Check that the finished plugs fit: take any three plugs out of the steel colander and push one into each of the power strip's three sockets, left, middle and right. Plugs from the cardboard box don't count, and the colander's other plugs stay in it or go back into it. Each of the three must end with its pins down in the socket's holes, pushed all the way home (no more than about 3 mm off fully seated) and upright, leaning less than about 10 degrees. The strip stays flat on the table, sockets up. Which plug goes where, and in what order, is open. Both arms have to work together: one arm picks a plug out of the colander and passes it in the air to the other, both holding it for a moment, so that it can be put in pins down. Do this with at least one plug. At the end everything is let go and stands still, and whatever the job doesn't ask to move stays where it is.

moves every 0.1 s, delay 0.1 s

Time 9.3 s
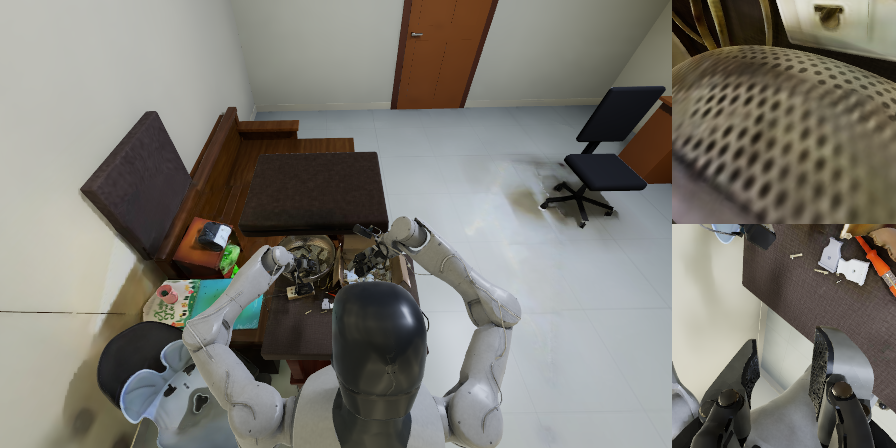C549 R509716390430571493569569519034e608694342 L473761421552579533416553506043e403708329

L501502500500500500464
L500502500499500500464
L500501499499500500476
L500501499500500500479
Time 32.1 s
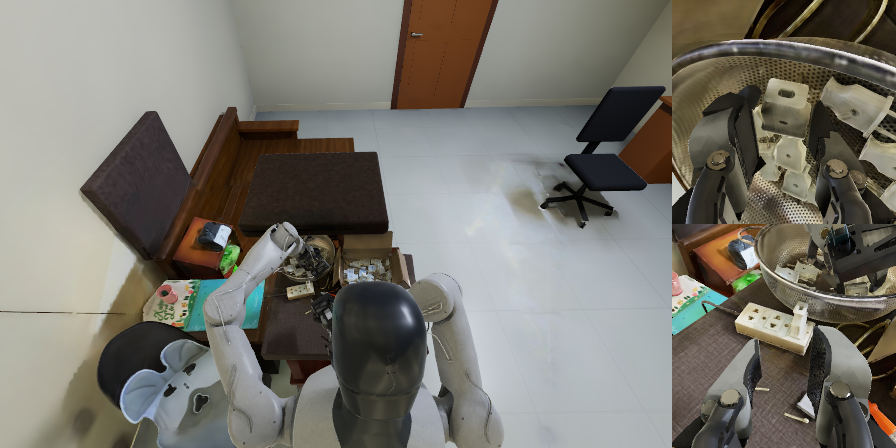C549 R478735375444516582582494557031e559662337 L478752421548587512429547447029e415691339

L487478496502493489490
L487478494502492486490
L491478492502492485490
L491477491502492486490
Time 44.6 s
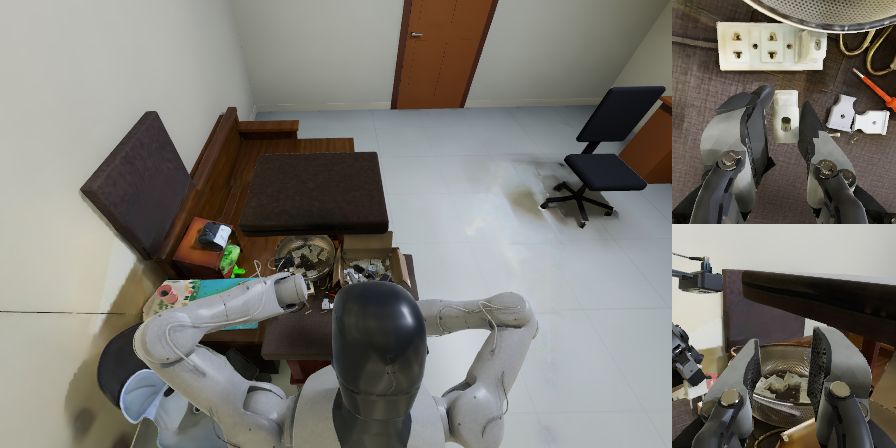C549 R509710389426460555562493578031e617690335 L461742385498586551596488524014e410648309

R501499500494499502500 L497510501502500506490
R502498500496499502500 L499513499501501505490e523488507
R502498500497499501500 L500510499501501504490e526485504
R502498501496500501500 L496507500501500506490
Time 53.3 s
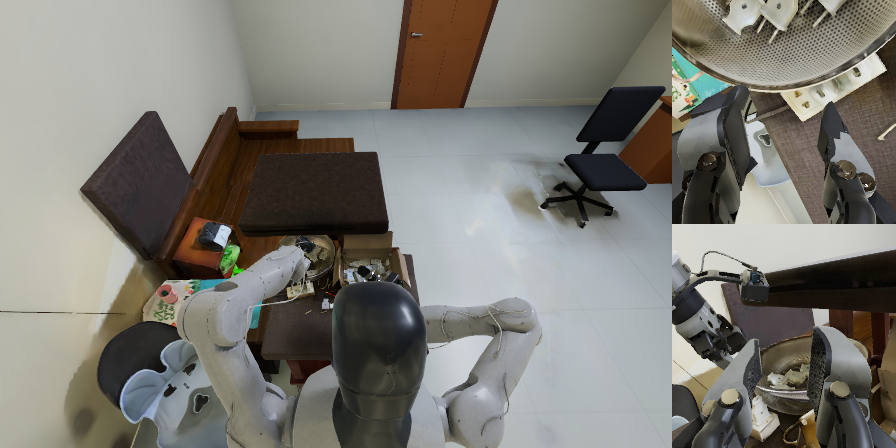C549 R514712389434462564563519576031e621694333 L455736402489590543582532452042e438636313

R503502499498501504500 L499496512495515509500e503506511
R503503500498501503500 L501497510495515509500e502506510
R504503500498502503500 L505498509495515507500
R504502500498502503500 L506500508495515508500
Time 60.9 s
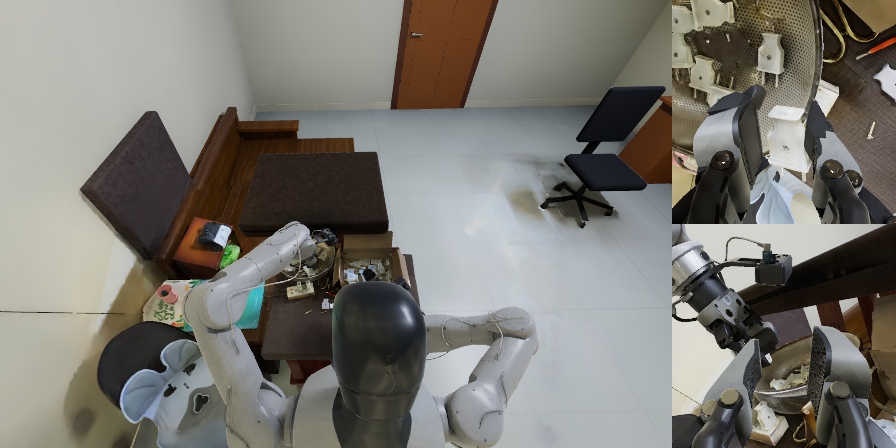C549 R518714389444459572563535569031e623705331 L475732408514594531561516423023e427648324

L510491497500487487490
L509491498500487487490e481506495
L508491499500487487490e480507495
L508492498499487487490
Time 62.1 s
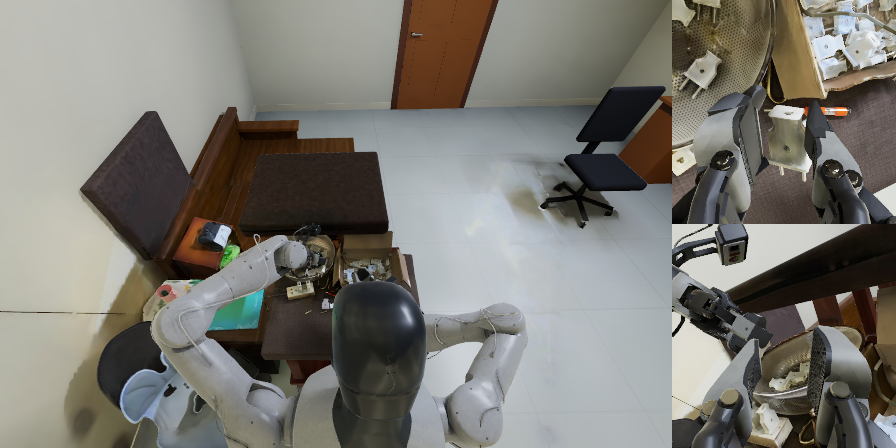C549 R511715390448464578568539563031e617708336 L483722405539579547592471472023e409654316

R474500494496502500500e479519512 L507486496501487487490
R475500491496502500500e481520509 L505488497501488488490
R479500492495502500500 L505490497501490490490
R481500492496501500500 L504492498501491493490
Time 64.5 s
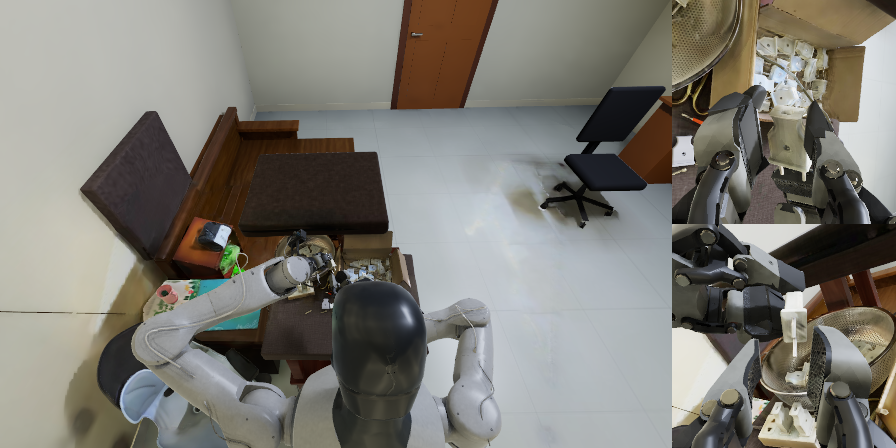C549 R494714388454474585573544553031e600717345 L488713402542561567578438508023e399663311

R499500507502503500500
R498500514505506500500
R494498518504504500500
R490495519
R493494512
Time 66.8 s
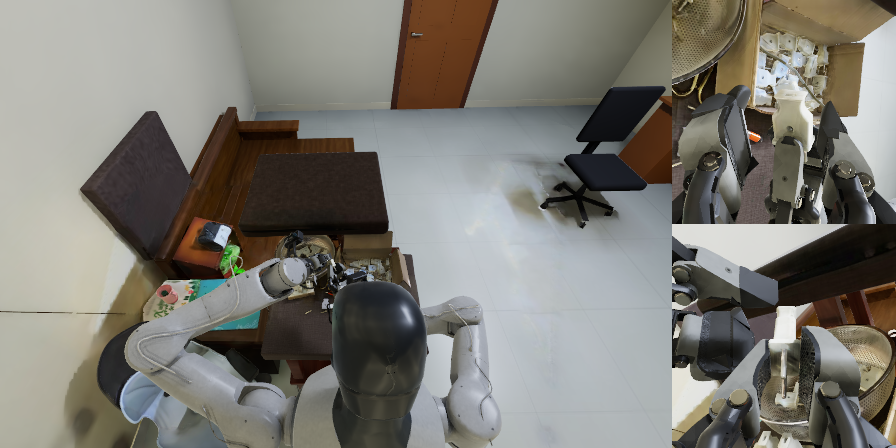C549 R491712395457467584576537553018e595715347 L484710396541565564578439511040e396663307

R489493498516498491490 L485477493486498497500
R489493498516499490490 L485479496486498497500
R489493498516499490490 L488482497486499497500e510482496
R488492498516498491490 L488484499485498498500e514478497
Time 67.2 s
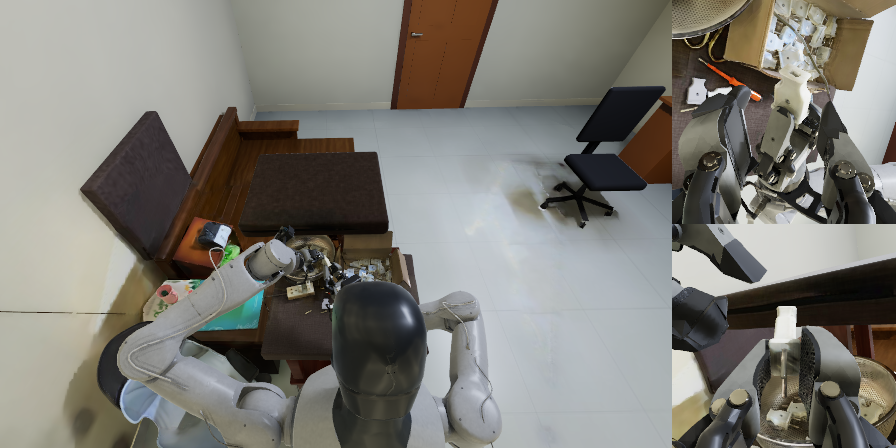C549 R487709394450455574578514561018e592710348 L479702393544576548575439526040e397660305

R488492498516498491490 L486487501485497499491
R489492498516498491490 L487488502485498498491
R489493498516499490490e494489502 L488491502485498498494
R489493498516499490490e494489502 L489493503485498498500e523480507
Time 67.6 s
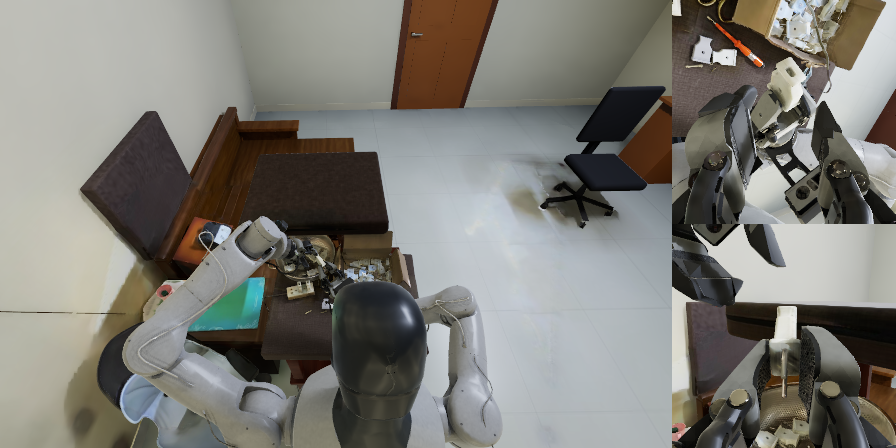C549 R482705392442446561576489564018e589703350 L475697392546583531573445541032e404653306

R489493498516499491490 L491497503484498499500e527479508
R489492498516498491490 L489498503484497500500
R489492498516498491490 L491501503485497499500
R489492498517499491490 L493505503484498498500
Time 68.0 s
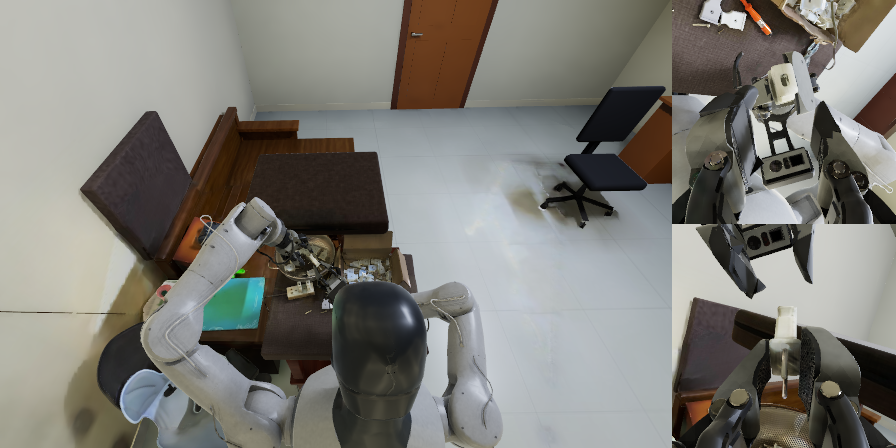C549 R478702391433441546572466561018e586698350 L472696391548587512571454554032e412647310

R493495499510500494490 L499509503491499499500e521492510
R497498501503500498490 L502511504e515490501
L501509500
L502507500
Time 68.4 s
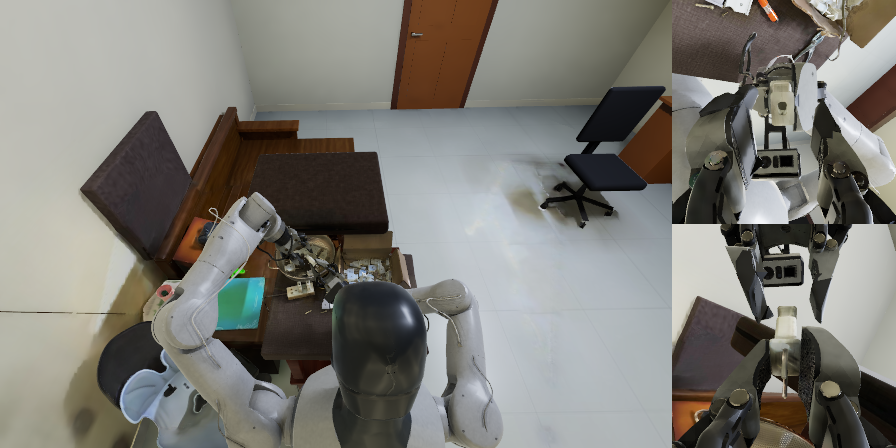C549 R476701391430441540570458558018e584695350 L472699392549587506570458558032e418645314

L503507500
L503507500e511492499
L504507499e514490498
L501506500
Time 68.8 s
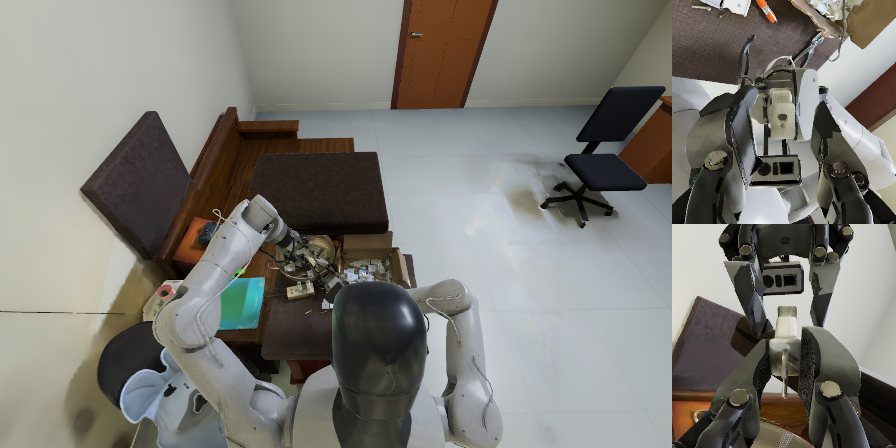C549 R476701391430441540570457558018e584695350 L473701392549587505570457558032e420644314

L500504500499499501474
L500501500499500501474
L500501500500500500485
L500501500500500500492
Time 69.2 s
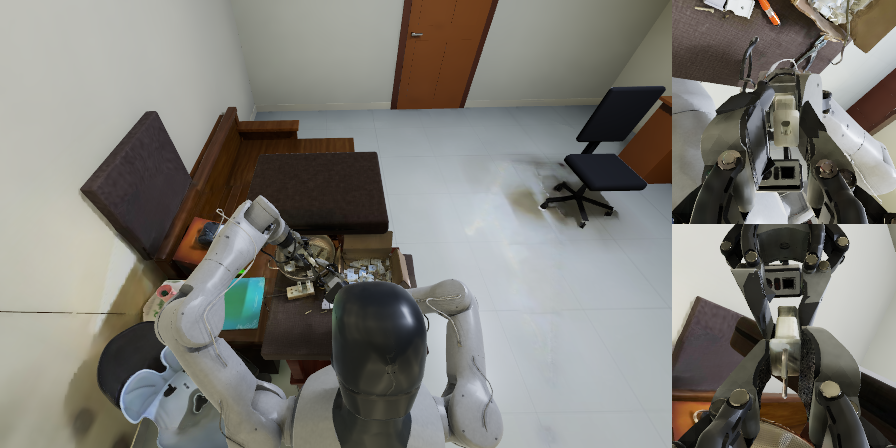C549 R476701391430441540570457558018e584695350 L473702392548587505570458558014e422643313

L500501500500500500492
L500500500500500500492
hold
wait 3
R500500500500500500514
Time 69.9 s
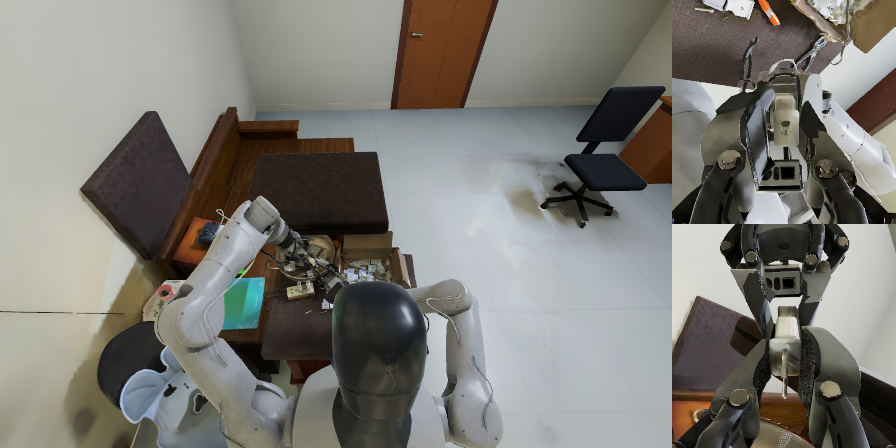C549 R476701391430441540570457558018e584695350 L473702392548587505570458558014e421643313

R500500500500500500514
R500500500500500500511
hold
hold
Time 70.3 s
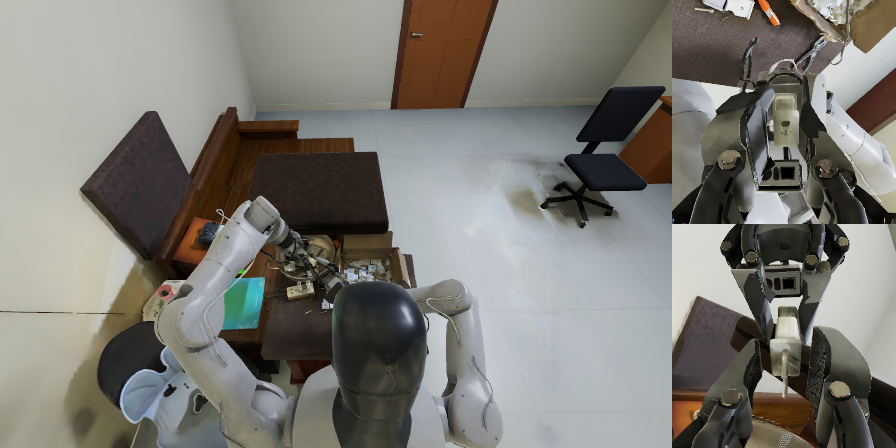C549 R476701391430441540570457558031e585695350 L473702392548587505570458558014e421643313

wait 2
R511509494
R521518488
R524522489
R517514494 L490511497504502505490e504492491
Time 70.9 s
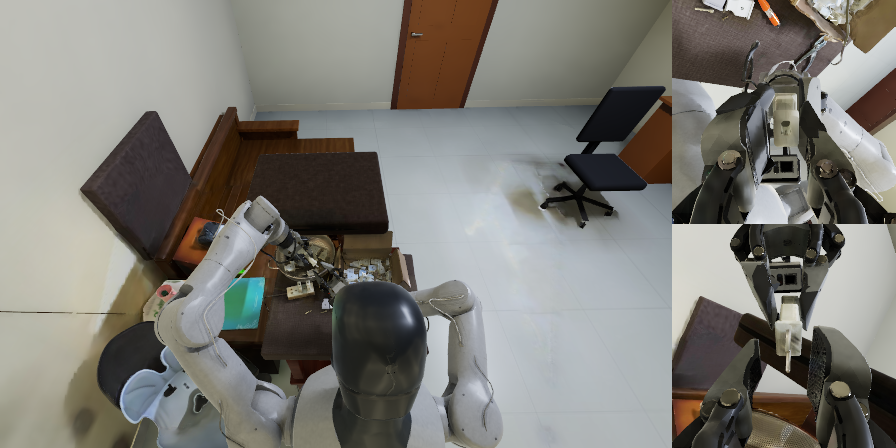C549 R482706387430440540569457558031e588697350 L473702392548587505570458558014e421642312

R512507498 L479521494508504510490e500490483
R508504499e512508497 L480519493506502509490
R507500501e512505497 L483520493507503510490
R508496504499500500500 L481526493510505513490
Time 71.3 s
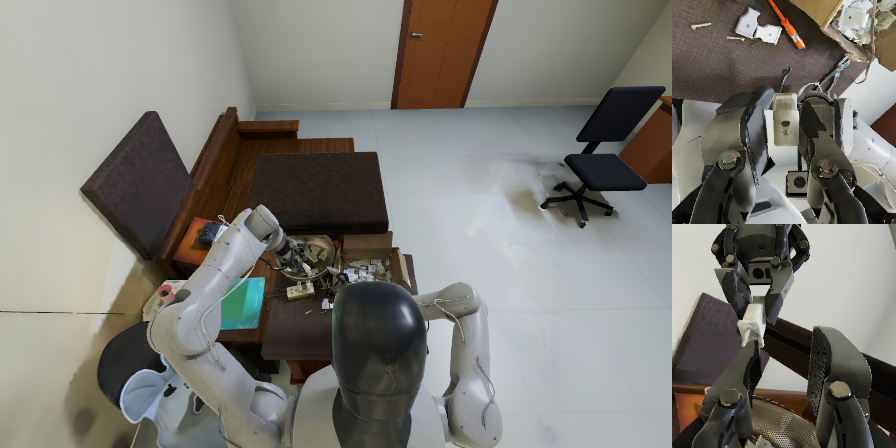C549 R485708386430441540569457558031e592699349 L466711391536592513578463550014e421640308

R505496503 L488517494506503508490
R504495503 L491518494505503508490
R504496504500500499500 L487526496509504512490
R504495504 L487532492510505514490
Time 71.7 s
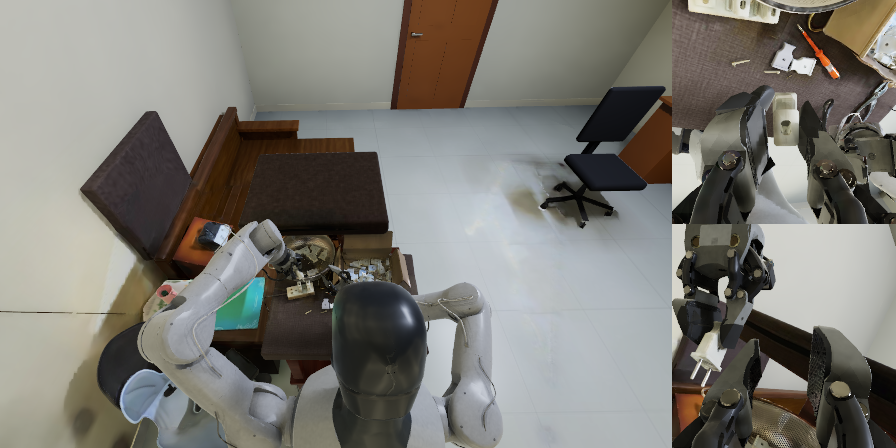C549 R486706387429441539569457559031e594697348 L460720389522595523586470542014e419639304

R503494504500500498500 L488532491510505514490
R503495504 L490533489510505514490
R504494504e507498497 L490533488510504514490
R503497503e506501498 L494521490506503508490
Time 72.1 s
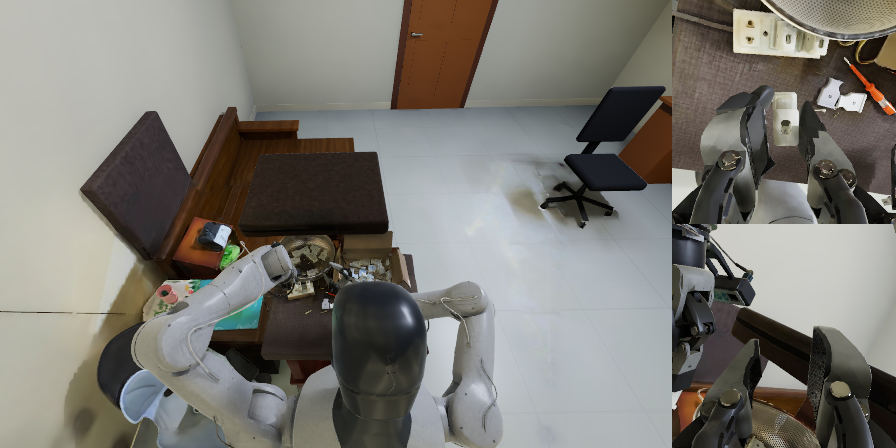C549 R487704388428443539567456559031e595695348 L455733386504593537593483532014e418638301

R503497502 L495518492505503507490e496503501
R502498502499500499500 L494519497507502508490
R501497502 L496522493505502508490
R502497502 L498514494503502505490
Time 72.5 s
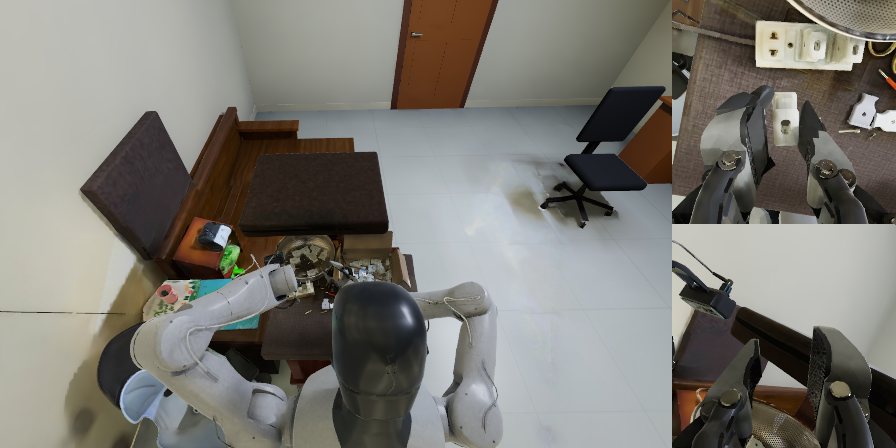C549 R487703388428443539567456560031e597695347 L452740385495589546595491529014e418639302

R502500502 L500512497503502504490
R502500502 L499511501503502505490
L500512499502502505490
R501500502500500499500 L501509500502501504490
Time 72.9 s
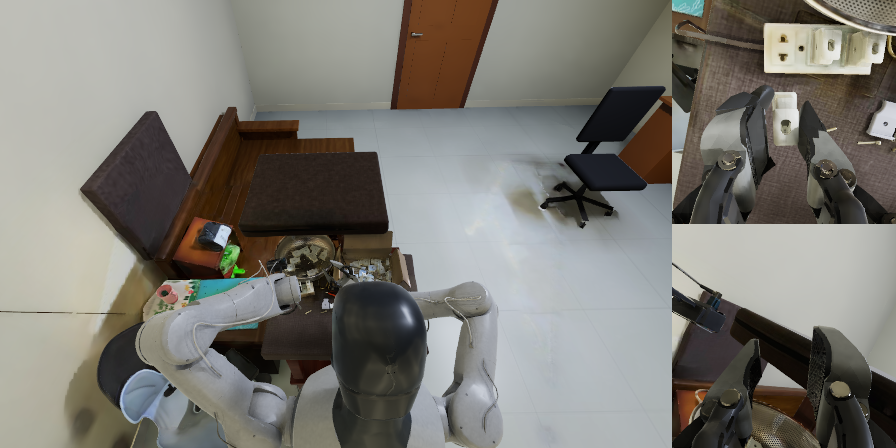C549 R488702388428443539567456560031e597694347 L452744385490586550597496526014e419639305

L501508499502501503490
L501507500502502503490
L500507500501501503490e509498506
L500507500502501503490e510498506
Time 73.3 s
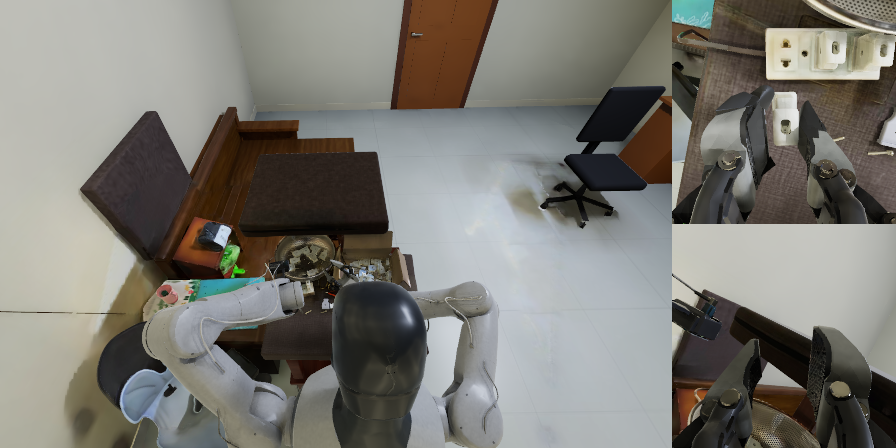C549 R488702389427444539567456560031e597694347 L452747385488584552597499524014e421640307

L499505500
L500504498
hold
hold
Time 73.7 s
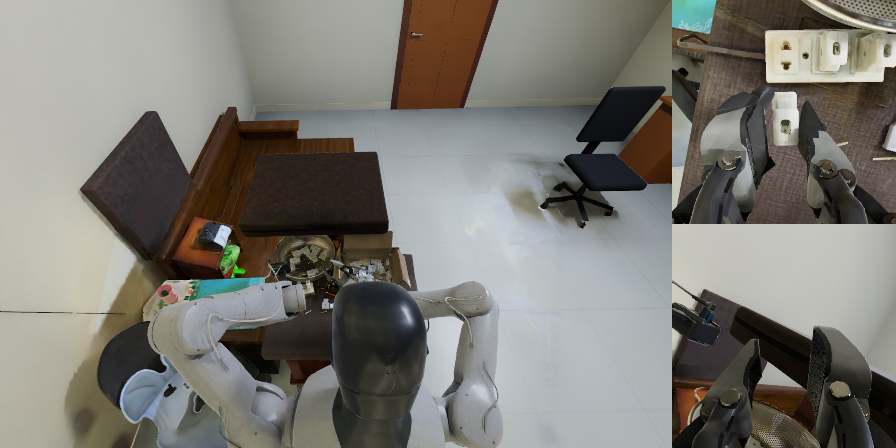C549 R488702389427444539567456560031e597694347 L452748385486583554597500524014e423639309

hold
L499501502
L499501505
L499500506500500499490
L498500506
L497500507
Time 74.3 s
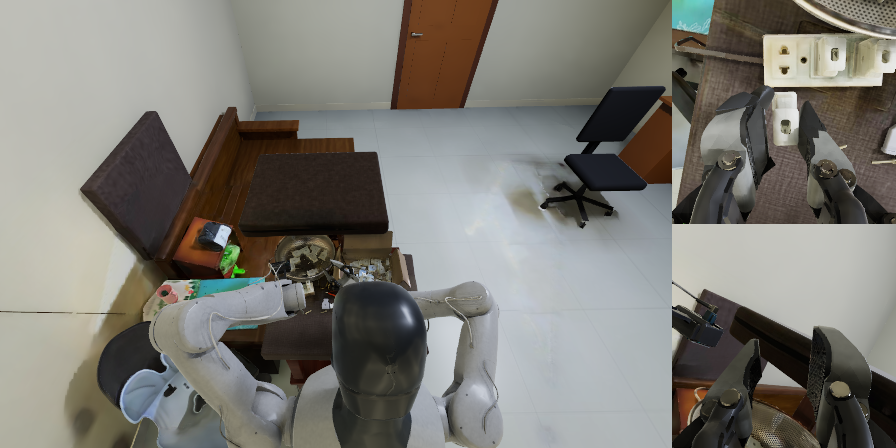C549 R488702389427444539567456560031e597694347 L452748387487584553597500523014e423640309

L498500506499499499490
L498500506
L498499507
L498500506
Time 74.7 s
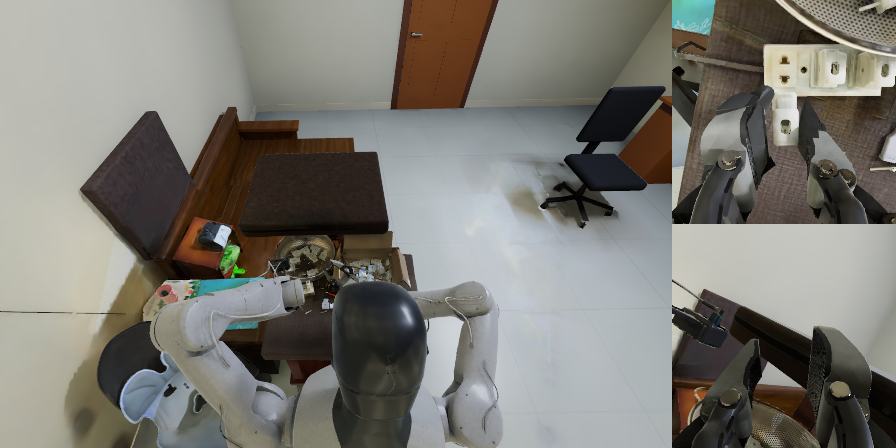C549 R488702389427444539567456560031e597694347 L451748389488584552597499524014e423640310

L498500506500500499490
L498500507
L498499507
L498500506
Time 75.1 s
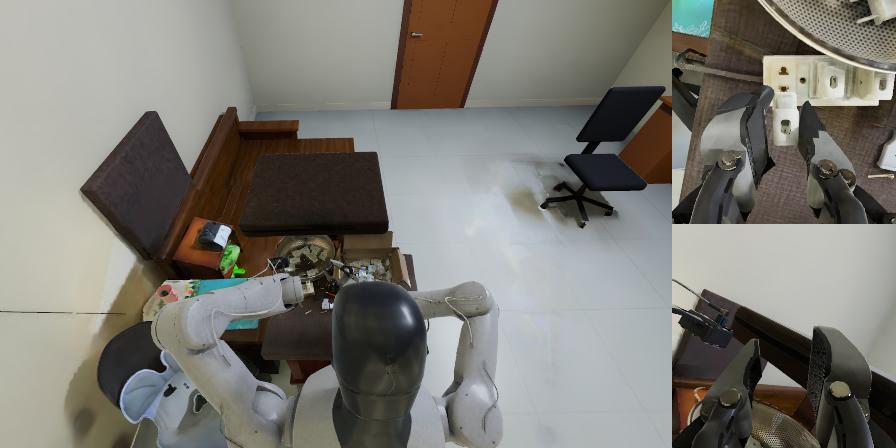C549 R488702389427444539567456560031e597694347 L451748391489584552597498524014e423641311

L498500507500500499490
L498500506
L498500506
L498500507
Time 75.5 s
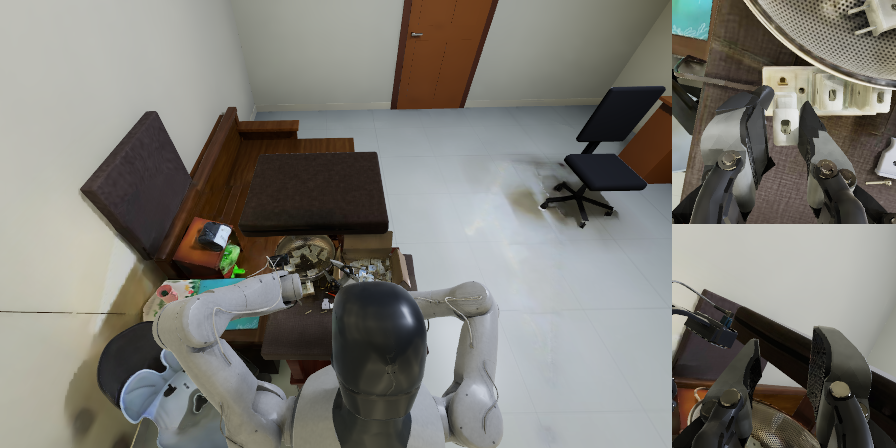C549 R488702389427444539567456560031e597694347 L450748394489585552597497524014e423641312

L498500506499499499490
L498502505
L498504506
L499503504
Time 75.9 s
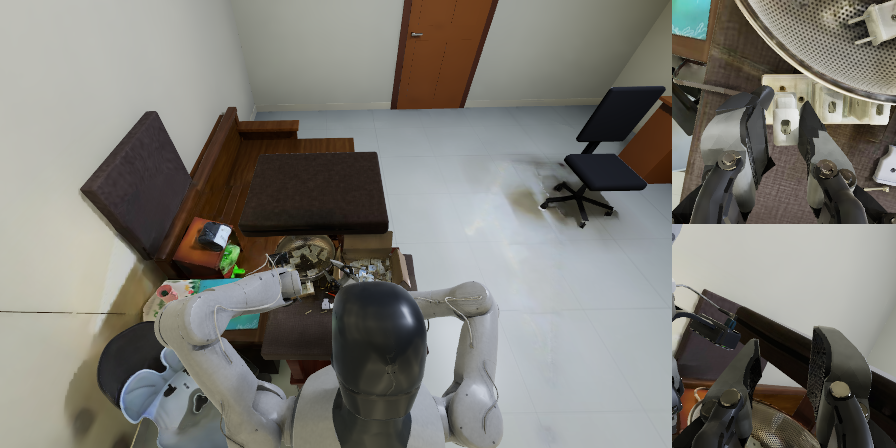C549 R488702389427444539567455560031e597694347 L450749396490585551597496525014e423642313

L499503502
L499504501
L499506501
L500506501
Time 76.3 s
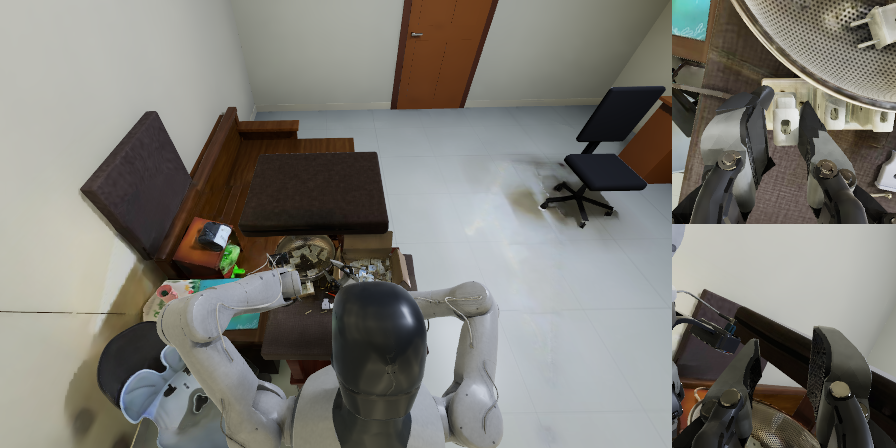C549 R488702389427444539567455560031e597694347 L450751396490585551597496525014e423643315

L500504500
L500504501
L500506501
L500506500
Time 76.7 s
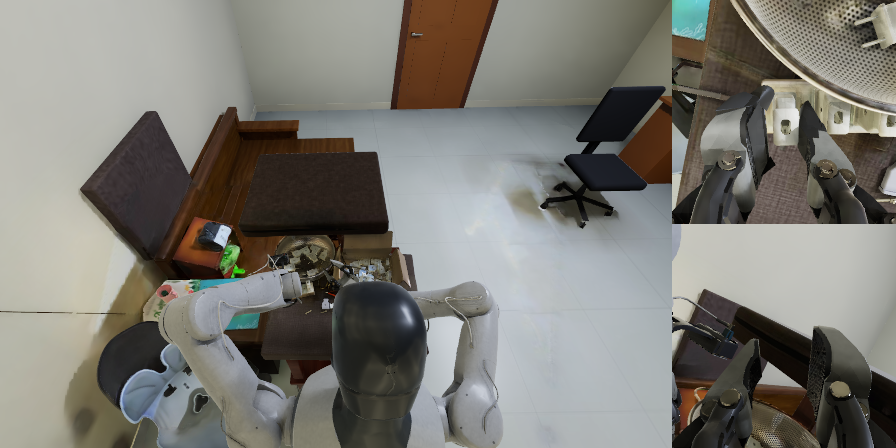C549 R488702389427444539567455560031e597694347 L449753396490585551597497525014e423644316

L500506500
L500506501
L500505500e495505503
L500503501e495504502
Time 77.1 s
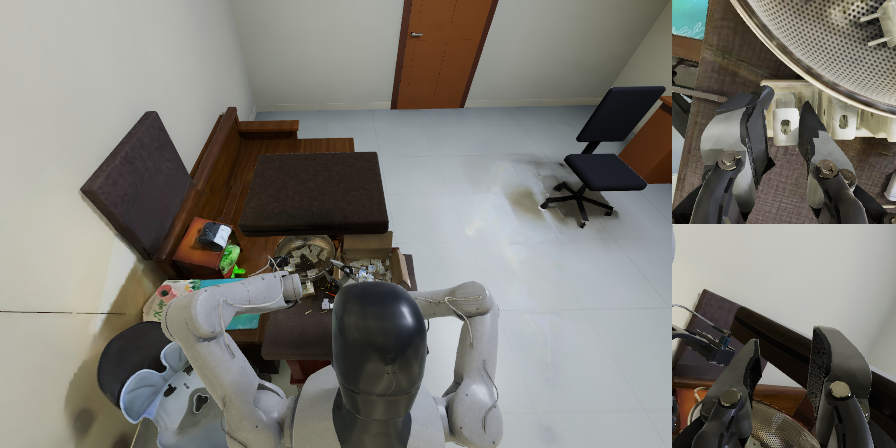C549 R488702389427444539567455560031e597694347 L449755396489585551597497525014e423645318

L501503501
L500503501
L500503501
L500502501
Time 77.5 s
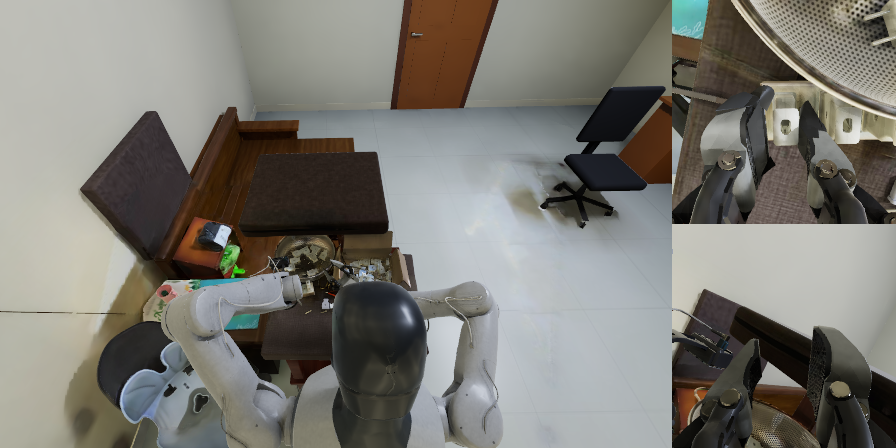C549 R488702389427444539567455560031e597694347 L449756396489585552597497525014e422646318

hold
L500500500
hold
hold
hold
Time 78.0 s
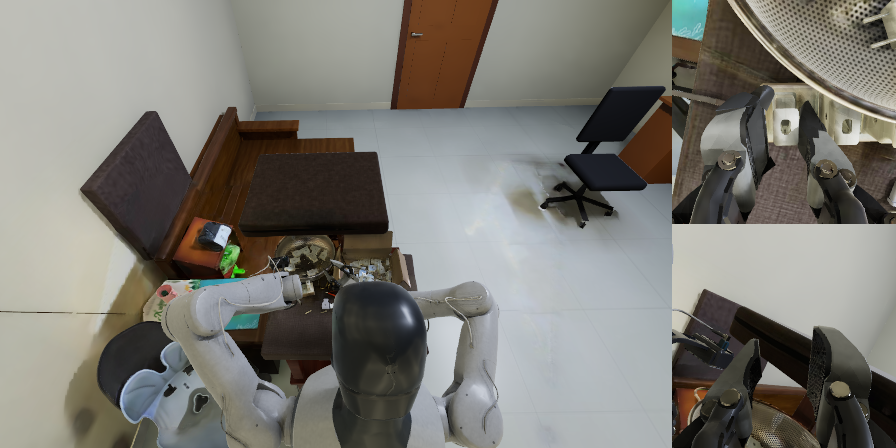C549 R488702389427444539567455560031e597694347 L449756396490585552597497525014e422646319

L500500500500500500514
L500500500500500500509
L500500500500500500506
hold
hold
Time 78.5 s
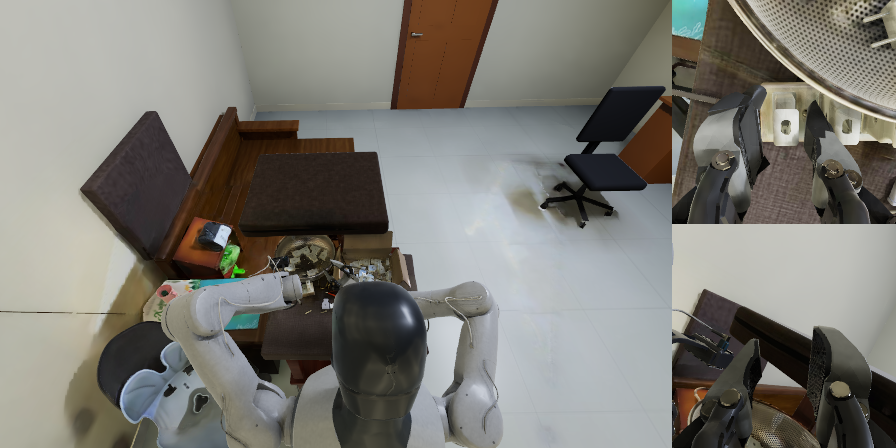C549 R488702389427444539567455560031e597694347 L449756396490585551597497525023e422646318

hold
L501494496
L502488491
L502479491
L502473492
L487467482501500500517
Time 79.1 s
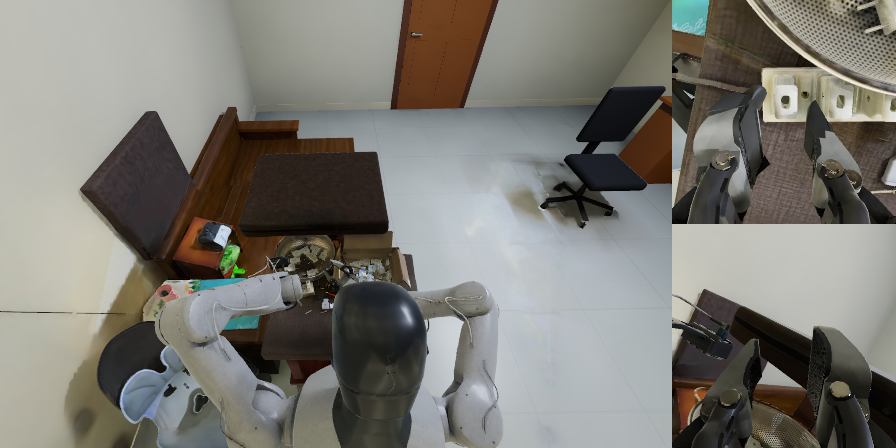C549 R488702389427444539567455560031e597694347 L450750393490585551597497525023e420643311

L473465471501500500517
L479477481501499500511
L494491495e491501488
Le495503499
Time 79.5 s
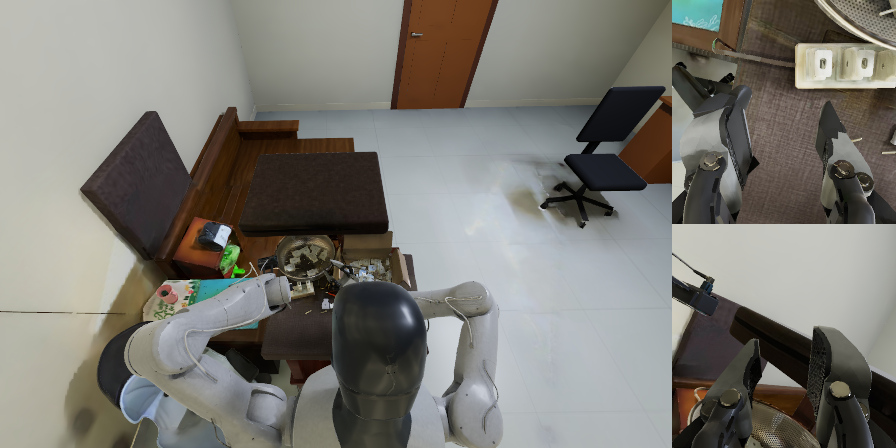C549 R488702389427444539567455560031e597694347 L443741386489585552597497525039e416639299

hold
hold
hold
hold
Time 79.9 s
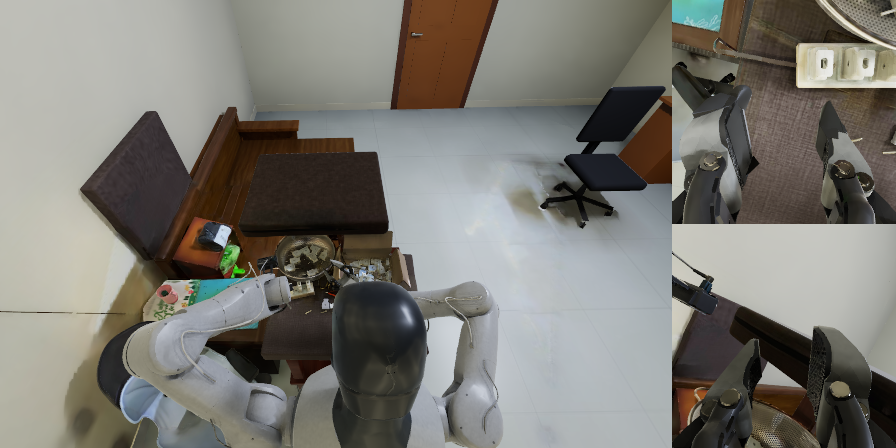C549 R488702389427444539567455560031e597694347 L443741385489585552597497525039e415640299

hold
hold
hold
hold
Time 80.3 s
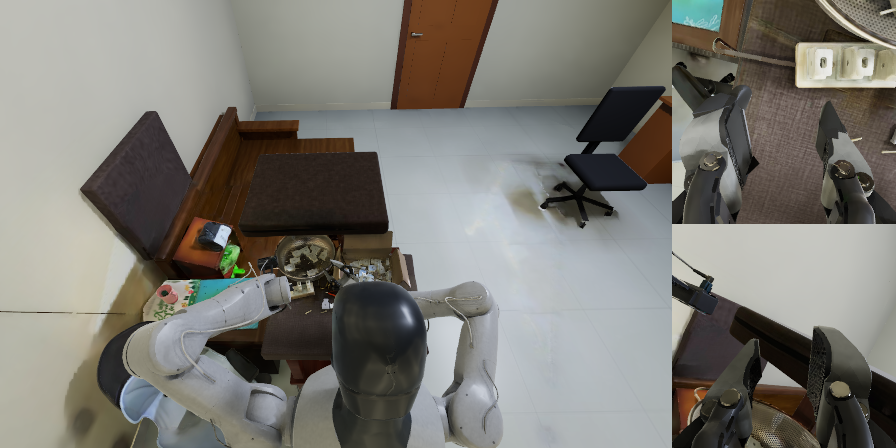C549 R488702389427444539567455560031e597694347 L443741385490585552597497525039e415640299

hold
hold
hold
hold
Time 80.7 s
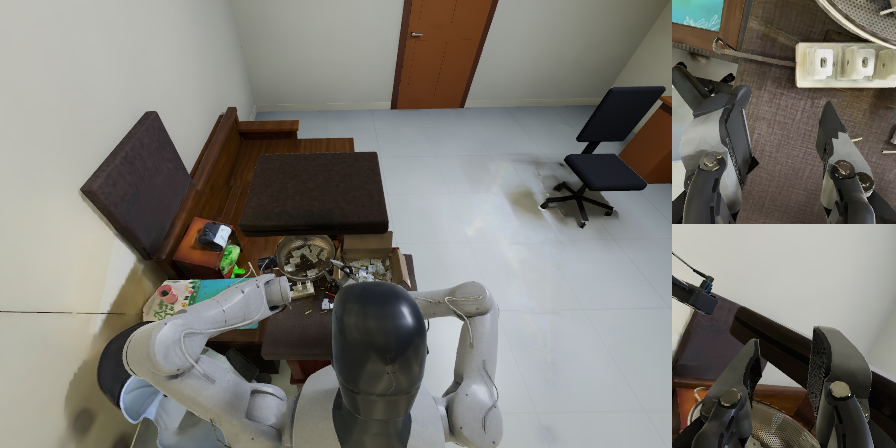C549 R488702389427444539567455560031e597694347 L443741385489585552597497525039e415640299

hold
hold
hold
hold
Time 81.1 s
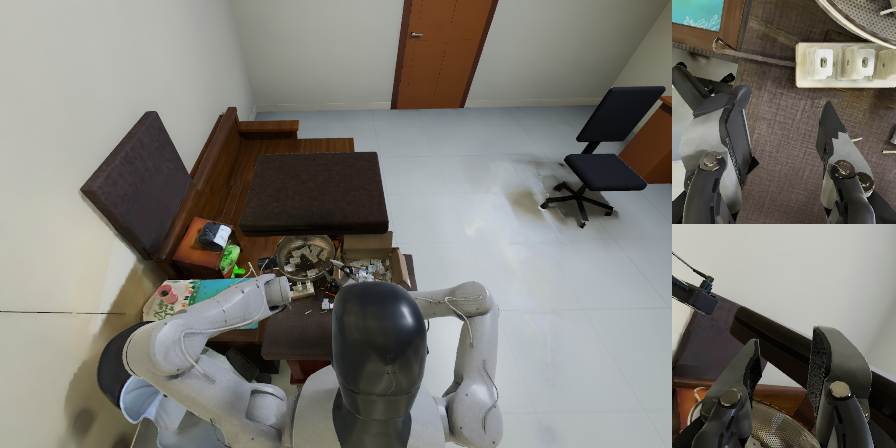C549 R488702389427444539567455560031e597694347 L443741385489585552597497525039e415640299

done
